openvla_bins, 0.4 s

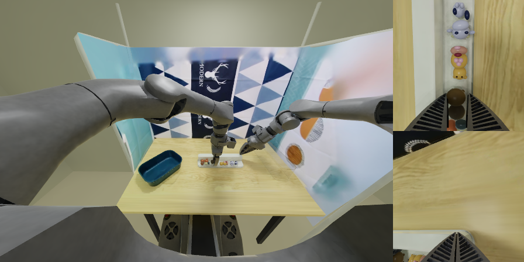R 307 150 758, -39 62 69, 91 37 18, 0. L 123 202 726, 0 78 63, 0 63 -78, 30. Base. Camera 578, 0 -86 -51

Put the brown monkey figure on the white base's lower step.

128 128 128 128 128 128 0 119 98 102 122 139 117 127 128 128 128
